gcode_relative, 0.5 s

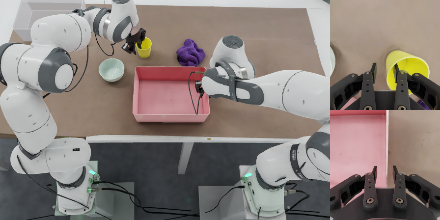R 321 -151 80, -1 12 -99, 1 -99 -12, 37. L 578 165 62, 10 -8 -99, 75 -65 13, 36. Camera -276 30 1121, 45 0 -89, 1 -100 1

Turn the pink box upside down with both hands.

T1 G91 G1 X5.4 Y-12.1 Z51.7 A6.5 B9.6 C-10.9 S68.8
T2 G91 G1 X-36.5 Y6.4 Z56.8 A-7.2 B3.7 C3.3 S49.3
